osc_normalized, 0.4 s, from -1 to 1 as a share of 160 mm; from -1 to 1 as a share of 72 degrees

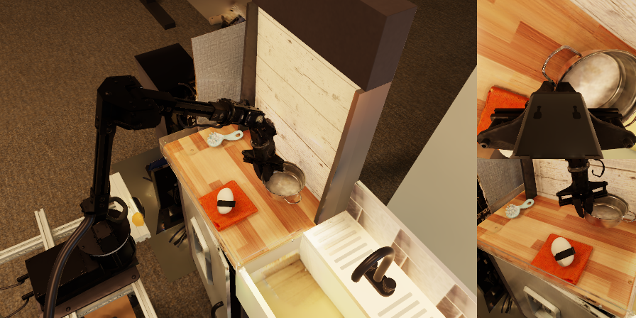R 354 -21 60, 12 -15 -98, 48 -86 19, 6. Camera -3 -488 748, 35 57 -74, 85 -52 0

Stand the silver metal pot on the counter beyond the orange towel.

[-0.002, -0.060, -0.217, -0.001, 0.019, -0.060, 1.00]
